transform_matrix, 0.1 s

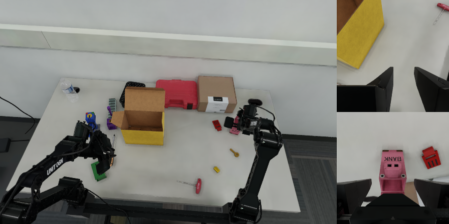R 480 -414 108, 47 -9 -88, 20 98 1, 76. L 198 229 237, 29 -57 -77, -89 -45 0, 24. Camera -138 -41 1136, 55 3 -84, 9 -100 2
right matrix: -0.857 0.204 0.474 0.480 0.182 0.979 -0.092 -0.414 -0.483 0.008 -0.876 0.108; gripper: 0.076
left matrix: 0.346 -0.893 0.288 0.198 -0.687 -0.450 -0.571 0.229 0.639 -0.001 -0.769 0.237; gripper: 0.024

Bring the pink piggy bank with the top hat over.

right matrix: -0.849 0.205 0.487 0.490 0.183 0.979 -0.094 -0.417 -0.496 0.009 -0.868 0.105
left matrix: 0.345 -0.893 0.289 0.198 -0.687 -0.450 -0.570 0.229 0.639 -0.002 -0.769 0.237; gripper: 0.025
